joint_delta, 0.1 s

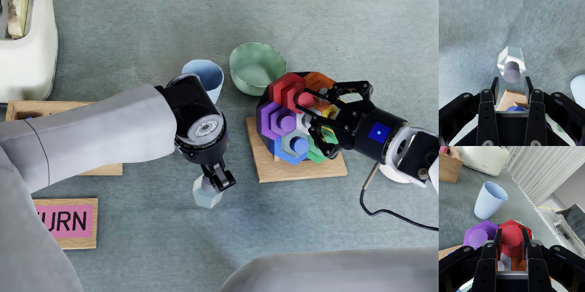R joints -31 -33 52 -83 83 -8 2, 497 -120 153, 73 60 -32, 65 -49 58, 27. L joints -60 19 -84 -79 152 8 61, 405 44 89, 10 -23 -97, 93 38 1, 41. Camera -24 178 845, 53 -17 -83, -11 -99 13

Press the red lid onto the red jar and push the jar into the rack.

R496507502513502498496473 L500500500500500500500499
